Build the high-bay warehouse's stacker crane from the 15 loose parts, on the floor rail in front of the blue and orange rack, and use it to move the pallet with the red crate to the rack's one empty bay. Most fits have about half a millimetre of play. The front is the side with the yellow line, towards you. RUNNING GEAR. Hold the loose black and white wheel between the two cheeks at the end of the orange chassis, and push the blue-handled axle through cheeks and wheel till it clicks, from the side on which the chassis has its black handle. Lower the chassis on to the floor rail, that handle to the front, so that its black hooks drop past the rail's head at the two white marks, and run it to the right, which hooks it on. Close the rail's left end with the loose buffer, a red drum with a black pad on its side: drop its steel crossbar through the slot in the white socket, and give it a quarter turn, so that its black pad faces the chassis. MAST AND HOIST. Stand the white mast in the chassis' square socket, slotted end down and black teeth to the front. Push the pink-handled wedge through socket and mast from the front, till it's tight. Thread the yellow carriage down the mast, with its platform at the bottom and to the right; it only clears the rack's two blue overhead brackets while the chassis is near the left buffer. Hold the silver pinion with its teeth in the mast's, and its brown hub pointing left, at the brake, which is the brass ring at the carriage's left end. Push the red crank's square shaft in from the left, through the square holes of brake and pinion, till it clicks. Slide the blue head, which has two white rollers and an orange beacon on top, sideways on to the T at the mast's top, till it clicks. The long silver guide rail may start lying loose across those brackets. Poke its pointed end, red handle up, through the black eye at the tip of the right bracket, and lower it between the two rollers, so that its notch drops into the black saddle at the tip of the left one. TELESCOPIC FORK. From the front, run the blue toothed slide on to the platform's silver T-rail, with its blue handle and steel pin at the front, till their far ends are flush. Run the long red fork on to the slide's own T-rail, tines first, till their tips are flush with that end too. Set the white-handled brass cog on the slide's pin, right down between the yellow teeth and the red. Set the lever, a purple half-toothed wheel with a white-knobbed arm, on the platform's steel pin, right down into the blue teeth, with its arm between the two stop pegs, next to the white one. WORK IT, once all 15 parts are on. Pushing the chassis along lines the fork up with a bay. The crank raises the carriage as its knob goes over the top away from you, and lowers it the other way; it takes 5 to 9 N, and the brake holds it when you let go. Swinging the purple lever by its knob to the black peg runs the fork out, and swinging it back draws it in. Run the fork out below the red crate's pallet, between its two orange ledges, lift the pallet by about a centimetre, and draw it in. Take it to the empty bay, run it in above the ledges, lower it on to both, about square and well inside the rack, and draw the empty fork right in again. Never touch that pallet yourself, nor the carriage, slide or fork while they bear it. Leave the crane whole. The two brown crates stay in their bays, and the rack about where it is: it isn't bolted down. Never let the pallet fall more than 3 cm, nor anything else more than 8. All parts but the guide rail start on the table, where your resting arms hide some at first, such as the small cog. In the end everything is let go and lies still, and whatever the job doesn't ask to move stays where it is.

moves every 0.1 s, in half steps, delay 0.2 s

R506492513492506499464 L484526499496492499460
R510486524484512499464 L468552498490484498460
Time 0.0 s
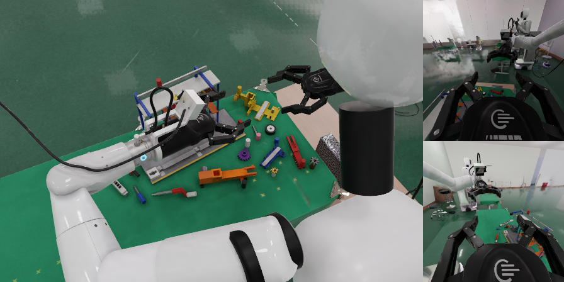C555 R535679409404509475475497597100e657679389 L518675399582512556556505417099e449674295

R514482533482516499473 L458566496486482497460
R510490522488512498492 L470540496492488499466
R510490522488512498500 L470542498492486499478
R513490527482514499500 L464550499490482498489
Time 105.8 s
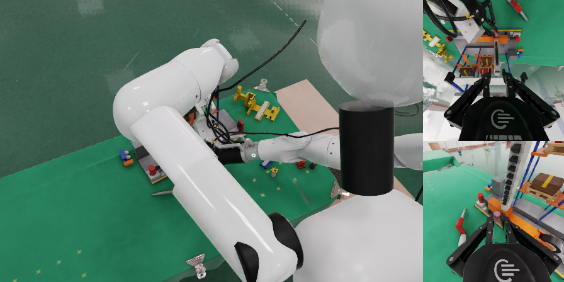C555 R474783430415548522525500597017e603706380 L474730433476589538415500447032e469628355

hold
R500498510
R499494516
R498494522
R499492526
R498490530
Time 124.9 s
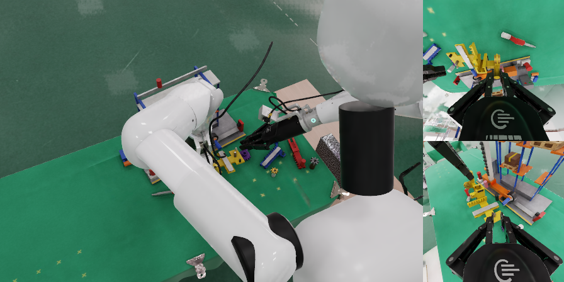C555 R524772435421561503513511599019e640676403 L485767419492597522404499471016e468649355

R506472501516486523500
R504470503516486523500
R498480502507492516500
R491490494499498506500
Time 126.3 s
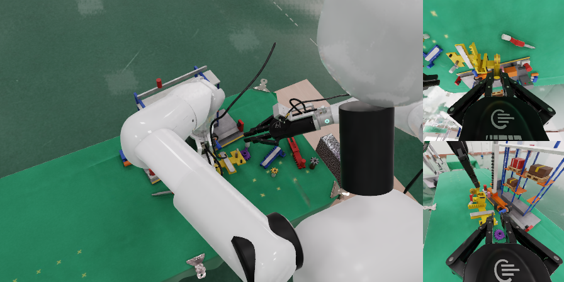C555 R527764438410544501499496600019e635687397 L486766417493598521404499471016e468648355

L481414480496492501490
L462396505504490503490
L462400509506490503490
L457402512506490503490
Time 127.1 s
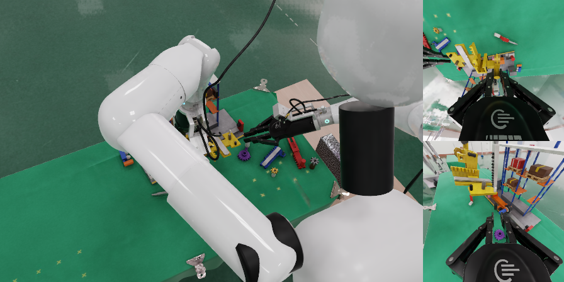C555 R527764438410544501499496600019e635687397 L478732414490597522407498464016e463626350

L459400515513490505490e500422465
L455404524515490505490
L454410528517490505490
L460456539513492505490
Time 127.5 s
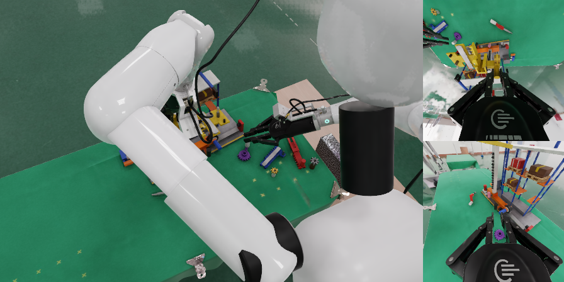C555 R527764438410544501499496600019e636687397 L470711418485594530409499458016e462614344

L467496545509496504490
L476518540506498503490e506504511
L482514533e507498507
L487508524504498501490
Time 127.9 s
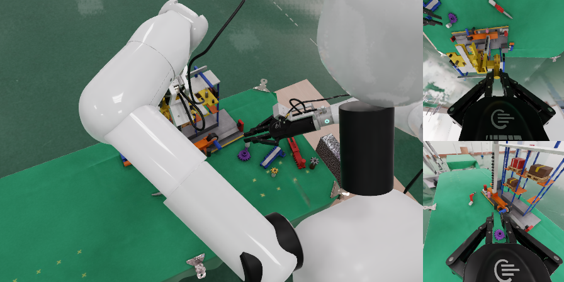C555 R527764438410544501499496600019e636687397 L463704426480591537411500454016e462611342

L495516513
L495522503
L494520499
L496516501
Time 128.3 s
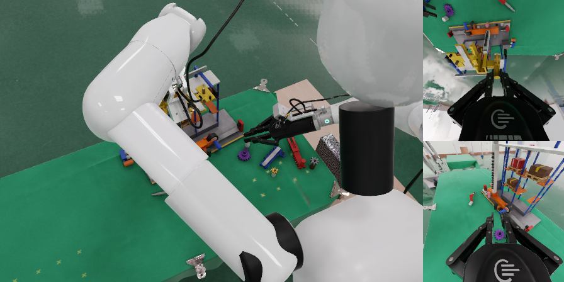C555 R527764438410544501499496600019e636687397 L462707430480590539411500454016e463611343

L496518501
L496518501
L496516499
L496510499
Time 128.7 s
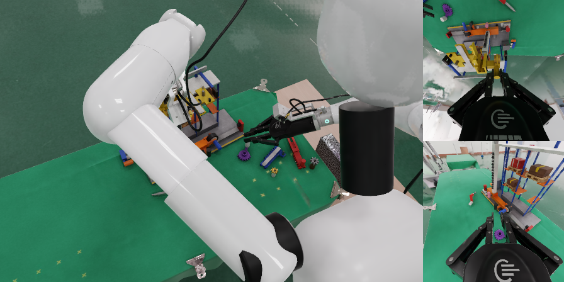C555 R527764438410544501499496600019e636687397 L461710431480590539411500454016e463613344

L496506499
L496502499
L496502499
L496502499
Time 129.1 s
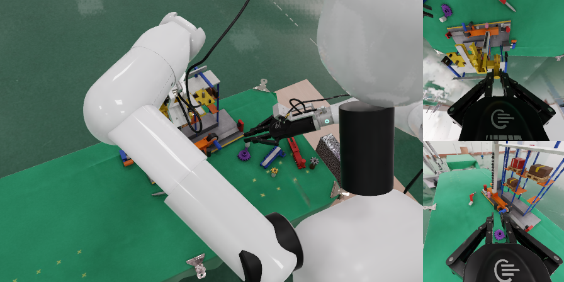C555 R527764438410544501499496600019e636687397 L461711431480590539411500454016e462614344

L496502499
L496502499
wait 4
L500502498
L498506498
L500508498500498500490
L500508498
L502506500
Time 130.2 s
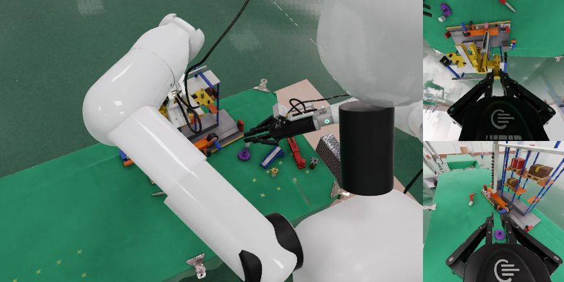C555 R527764438410544501499496600019e636687397 L461712430479590539412500453016e462614344

L502506500
L502506500
L502508498
L502512498
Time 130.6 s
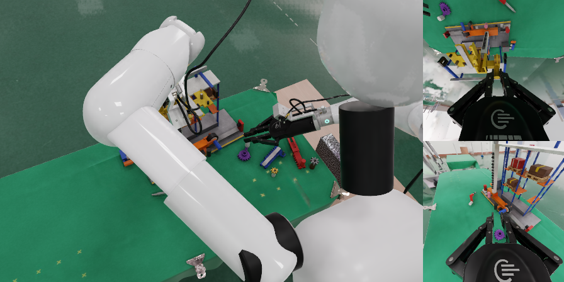C555 R527764438410544501499496600019e636687397 L460713430479590539412500452016e462615344

L500514500
L500508500
L502506500
L502506500
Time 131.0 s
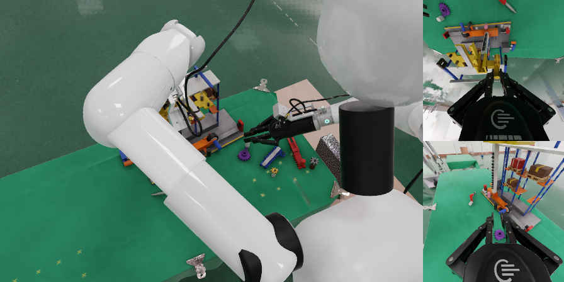C555 R527764438410544501499496600019e636687397 L461715430479590539412500453016e462616344

L502506498
L502506498
L500510500
L500514500
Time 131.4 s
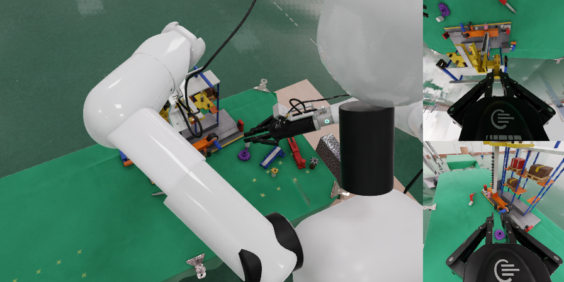C555 R527764438410544501499496600019e636687397 L461717430479590539412500452016e461617345

L500514500
L500514498
L500514498
L500512498
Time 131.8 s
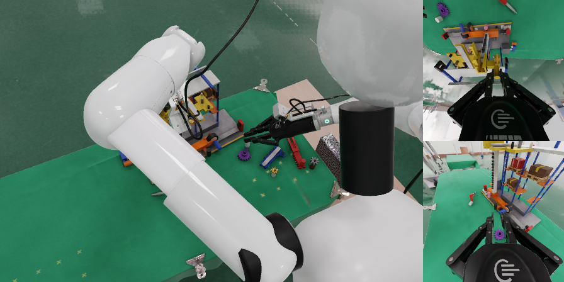C555 R527764438410544501499496600019e636687397 L461719430479590539412500453016e461618345

L500506500
Le500510502
hold
hold
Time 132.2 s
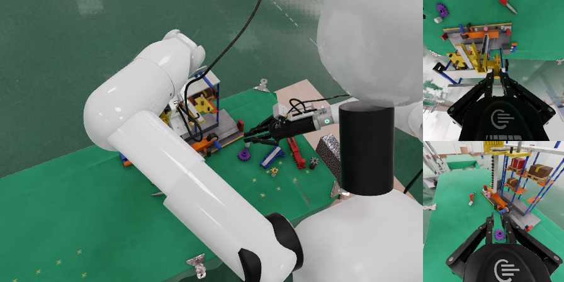C555 R527764438410544501499496600019e636687397 L461721430479590539412500453016e461619345

hold
hold
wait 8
L504516501
L507532503
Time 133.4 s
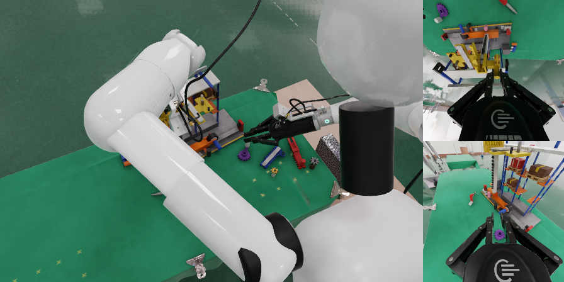C555 R527764438410544501499496600019e636687397 L461721430479590539412500453016e461620345

L515542507
L521540510
L524538513
L524538515
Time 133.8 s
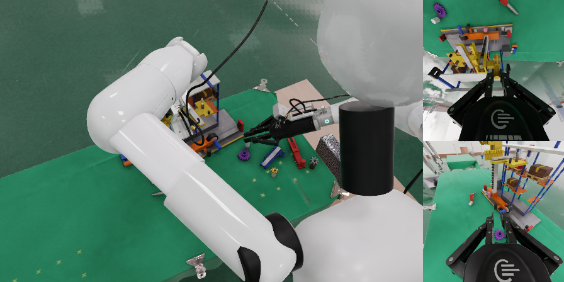C555 R527764438410544501499496600019e636687397 L461727431479590539412500452016e461623347

L524538515
L524536515
L524538513
L522538512
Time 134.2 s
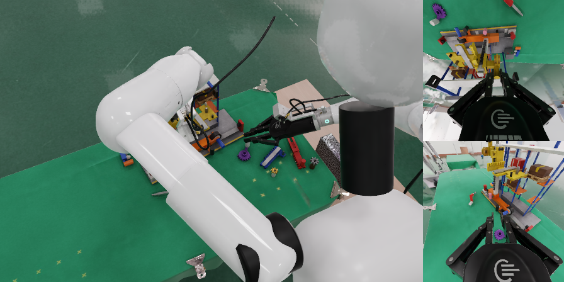C555 R527764438410544501499496600019e636687397 L465734433479590539412500452016e463628350

L517546509
L513554508e504548509
L511560504e503554507
L509560504
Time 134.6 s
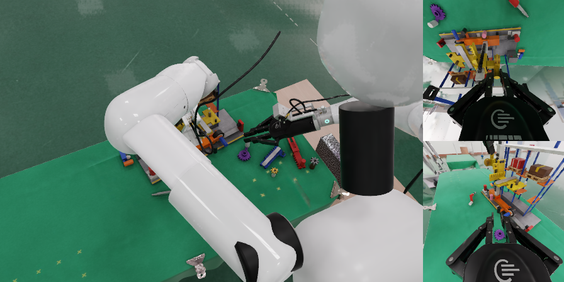C555 R527764438410544501499496600019e636687397 L467743434479590539412500452016e465633352

L507554503
L507546503
L507538503
L507520503
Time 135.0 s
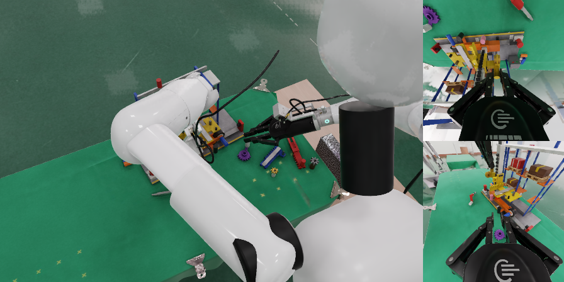C555 R527764438410544501499496600019e636687397 L467754434479590539412500452016e465642353

L507516503
L507518505
L507520503
L507516503e502522498
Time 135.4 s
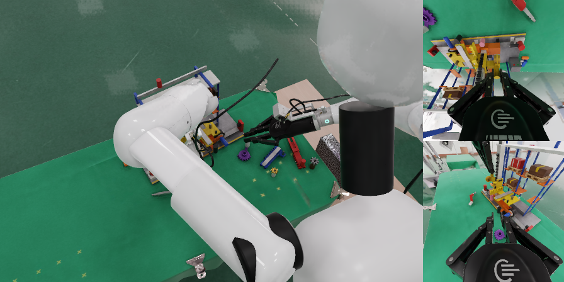C555 R527764438410544501499496600019e636687397 L467759434479590539412500452016e465646353

L507514503e502524498
L507514503
L506514503
L506510503
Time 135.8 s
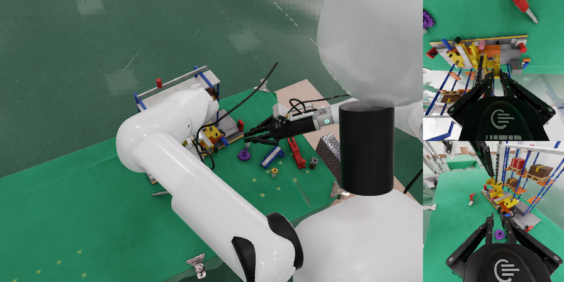C555 R527764438410544501499496600019e636687397 L468763434479590539412500452016e466650353

L506504503
L506500503
L506500503
L506500503
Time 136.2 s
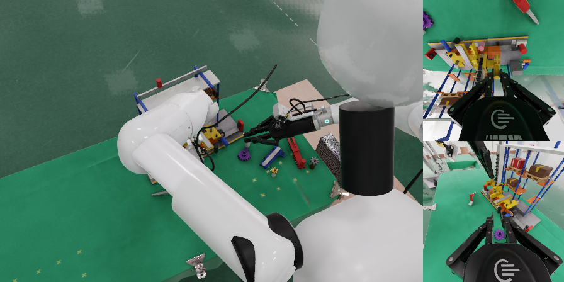C555 R527764438410544501499496600019e636687397 L468764434479590539412500452016e466651353

L506500503
L504500503
L504500503
hold
L502504500
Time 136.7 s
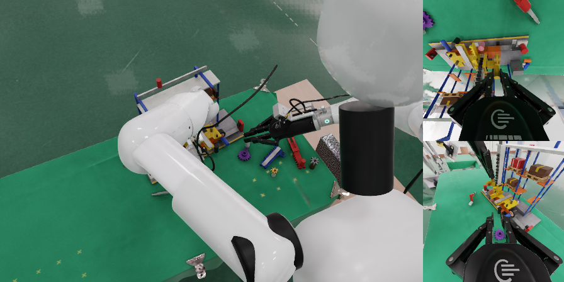C555 R527764438410544501499496600019e636687397 L468764435479590539412500452016e466651353

L500510500
L500512500
L500512500
L500508500
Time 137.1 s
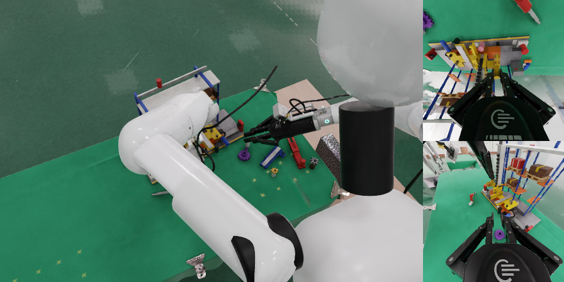C555 R527764438410544501499496600019e636687397 L468765435479590539412500452016e466651353

L500500500
L500500500
hold
hold
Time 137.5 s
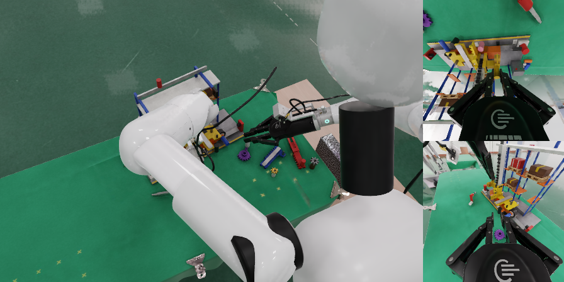C555 R527764438410544501499496600019e636687397 L468766435479589539412500453016e467652353

hold
hold
R527488495500506502520 L500500498500500500514
R555476490502514502520 L500500498500500500512
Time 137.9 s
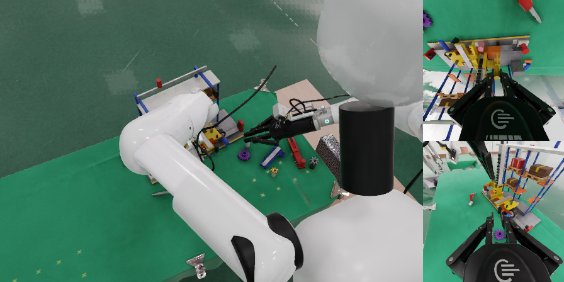C555 R527764438410544501499496600019e637686397 L468766435479590539412500452016e467652353

R579478490502520500514 L500500498500500500510
R557492499500514498500 L496500499
R556502496498514498500
R560498493500518502500
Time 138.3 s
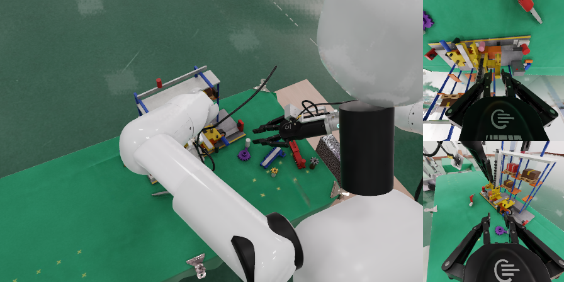C555 R535760436410542509507495600038e652683390 L468766435479590539412500453026e467652353

R580506485498520500500
R557510490496514497500
R552506492496514499500 L501486492
R561502491498518502500 L505470485
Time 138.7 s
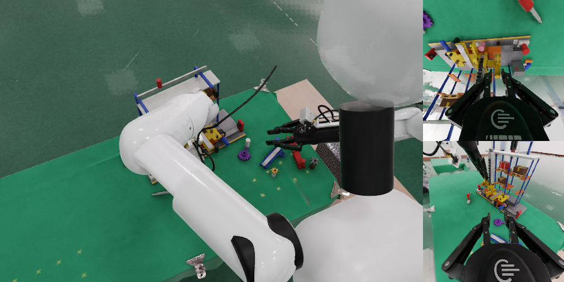C555 R547760434411542518518495598038e664681381 L468766435479590539412500453026e467651353

R578512484496522499500 L507460483
R551512487496514499500 L504476489e489496492
R551510487496514499500 L503498482499492494512e488510486
R563504489498518500500 L501512474501484486512
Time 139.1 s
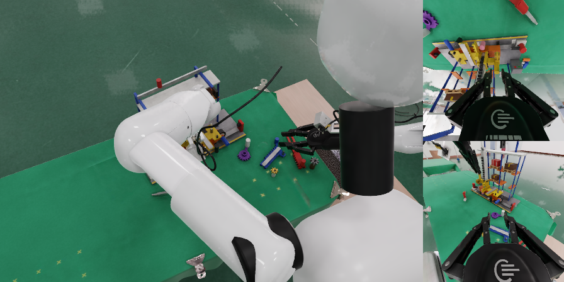C555 R558760433414542528529496596038e671678372 L469760433479589540412500453026e465649352

R579510482494522499500 L500516467499480484508
R550512485496514499500 L500512480498488489500
R547516486496514499500 L503514482500488490500
R559516489498518502500 L502518478501484486500
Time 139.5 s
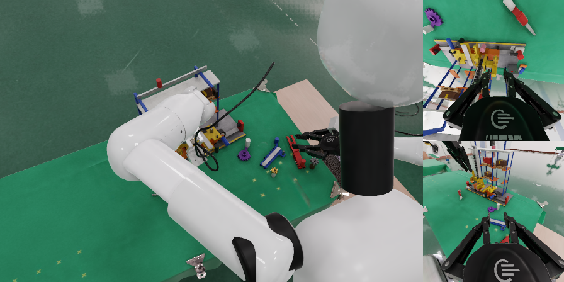C555 R570761431417542537540497592038e677676363 L469761429482591538417507444038e462651349

R573524481494522501500 L501524472499482482500
R546520484496514499500 L501514484500488488500
R535530488496512499500 L499514484498488489500
R538542493496516499500 L504518480499484486500
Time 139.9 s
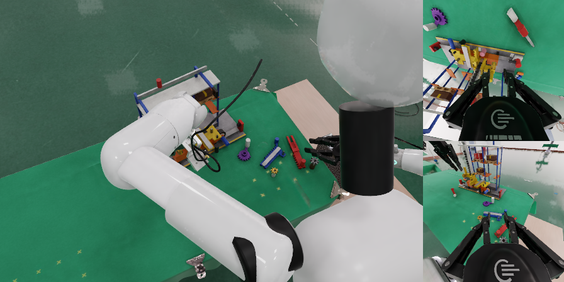C555 R581764429422543546550498587038e679675355 L469765425487592536425514436038e459653345

R551560489494520499500e488536443 L501524472499480484500
R530536491496514499500e491526460 L500516480500488490500
R520542492498510498500 L501514484498488489500
R519554497498512500500 L503516482499484486500
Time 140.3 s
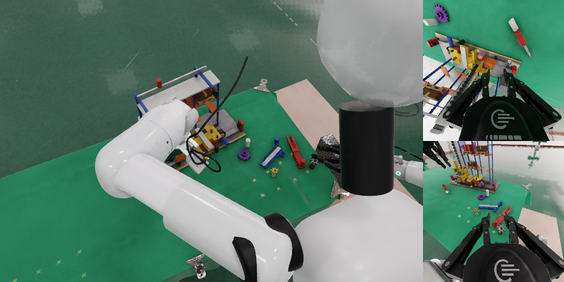C555 R589772427428545553559499581038e678680347 L469768421491593534433520428038e457654342

R525574495496516497500 L501522474497480483500
R509542496498510500500 L501516482498488489500
R509540498498508500500 L503514484498486489500
R516556501496510497500 L504516480499482486500
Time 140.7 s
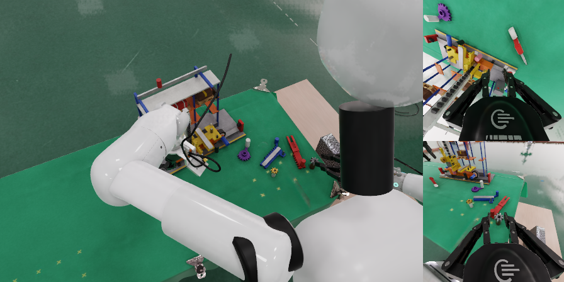C555 R593783426433547558565499576038e674687342 L469771417496594533443524421038e455656338

R520574493494514497500 L499522473497480483500
R507542495498508500500 L499514484498488489500
R498514498 L502518480496482487500
R495496503 L503524472495474481500
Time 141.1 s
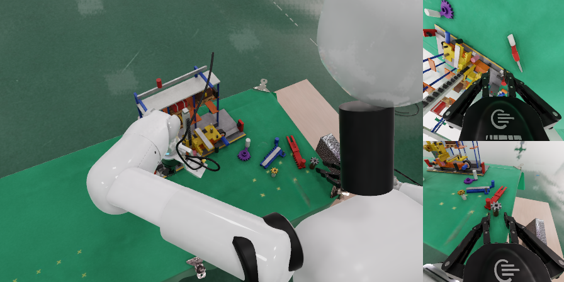C555 R597794426439550561570500571038e669693339 L469774413500595531455528415038e453658335

L497532461494468478500
L499532463492468476500
L502520478495482485500
L501516482496484487500
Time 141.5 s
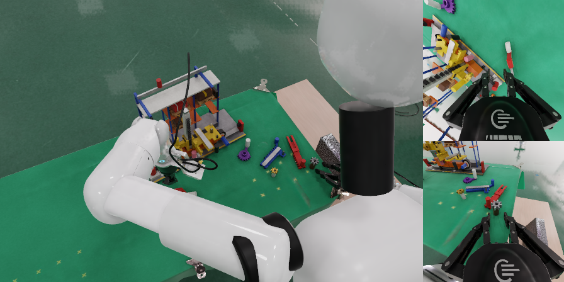C555 R597794426439549562571500571038e668694339 L469779408507596528474529408038e452661331

L506516481496482487500
L499520475494480487500
L500510488498488491500
L502508490497490493500
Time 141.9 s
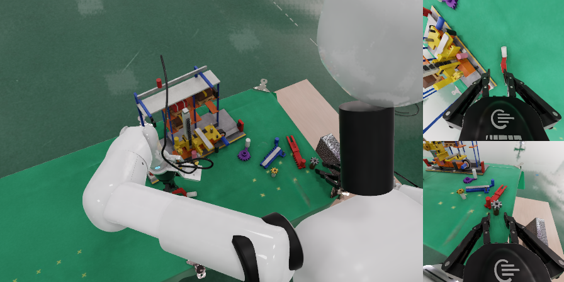C555 R597794426439549562571500571038e668694339 L469783404513596526489528405038e451663329

L504510491497490493500
L503512486498490491500
L503510486498490491500
L498510487497488493500
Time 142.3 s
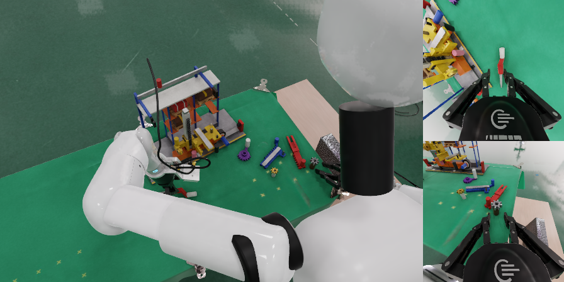C555 R597794426439549562571500571038e668694339 L469785401516595526498526404038e451664327

L502510488497490493500
L503506493499494496500
hold
hold
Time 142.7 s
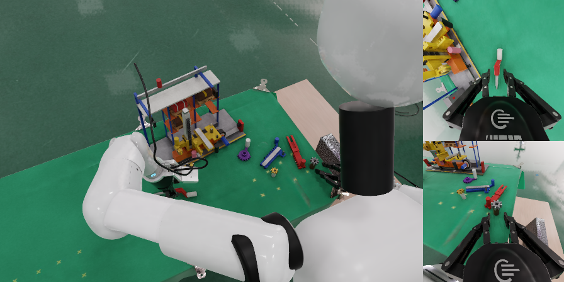C555 R597794426439549562571500571038e668694339 L469786399518595525505525403038e451665326

hold
hold
R493506505500516500500 L503522507498500498500
R486510510500532500500 L504544511
R478516506498540502500 L512546510
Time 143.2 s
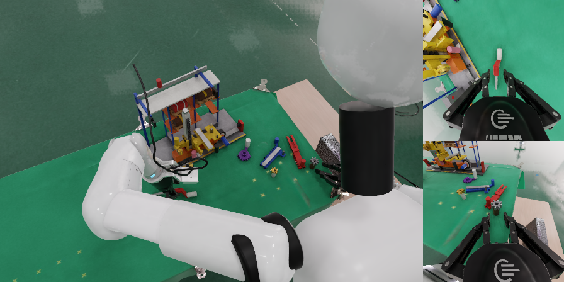C555 R597794427440549563572499569038e666695337 L469787399518595525506525403038e452666326

R482520507496540501500 L515534509
R483518513497530504500 L509516508
R485518517497520504500 L505506505
R495510515500510502462 L504500503500500498462
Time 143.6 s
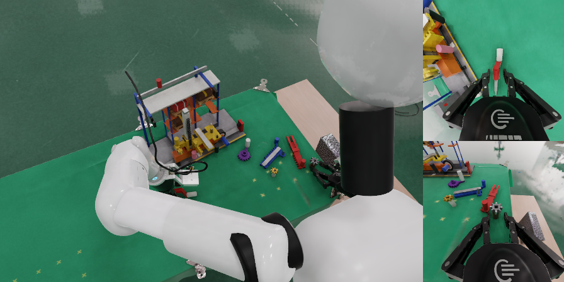C555 R594797429457550575586498551038e655702321 L469795400519595524506524403038e455670330

R497500507500504502462 L504500503500500498462
R502502502500500500473 L504500501500500500474
R502502500500500500481 L506500499500502500483
R502502500500500500481 L502500498500502500483
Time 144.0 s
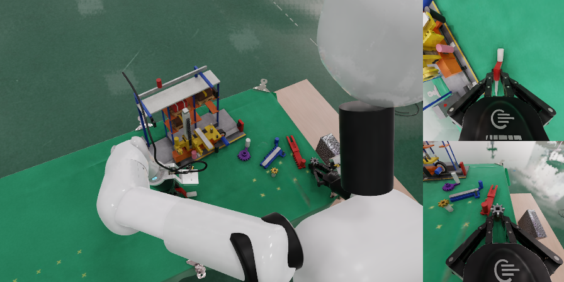C555 R592798431461550578589500545020e648705318 L470795401519595525507524403018e456671330

R502502500500500498481 L498500500500500500483
R500502500500488498490 L500490500
R500502500500476500490 L500480500
R506502501500474498490 L496468499
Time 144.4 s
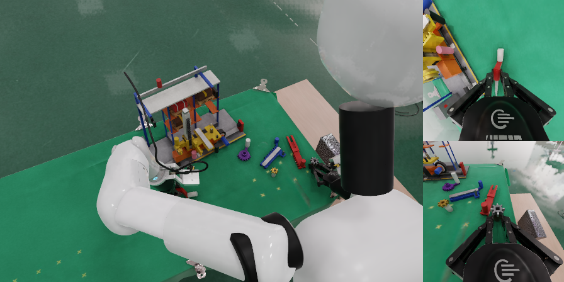C555 R592798431460549577589500546020e650705320 L470795401520595525506524403018e456671330

R508502501501478496490 L494468499
R504502501501484496490 L496470499
R504502501501488496490 L496476499
R502502500500492498490 L496482499
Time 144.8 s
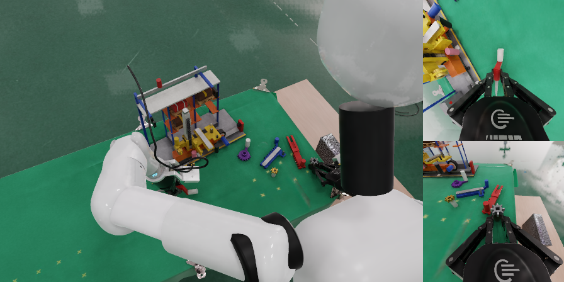C555 R592798431449549570581501559020e659702331 L471789401520595525506524403018e454668329

R502502500500482498490 L494492499
R502502500500474500490 L496498499
R506502503503468496490
R506502503503468496490
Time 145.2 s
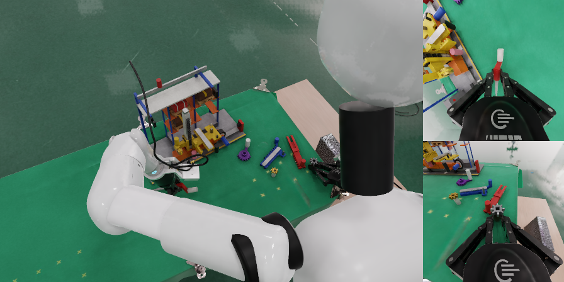C555 R591798431442549565575502566020e662700339 L470786401520595525506524403018e453666329

R506502503503482496490
R505502505503494496490
R499502496500498500514
R499502496500498500512
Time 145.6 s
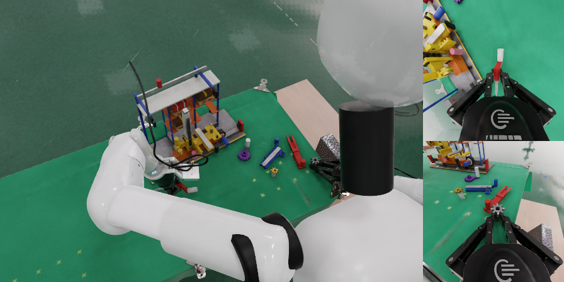C555 R592798431433549556564500577020e663698351 L470786401520595525506524403018e453666329

R498502498500500500510
R494498499
hold
hold
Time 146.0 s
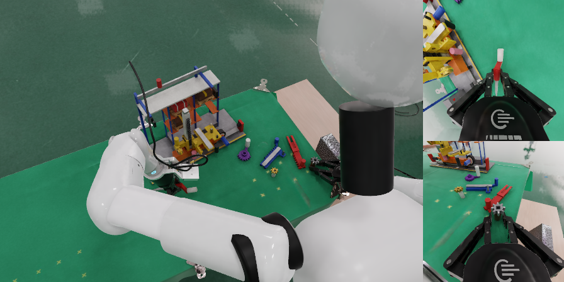C555 R592799431433550555563500577030e662698351 L470786401520595525506524403018e453666329

hold
R502498498500512500500
R504498499500524500500
R503500486496530501500
R507504487496532501500
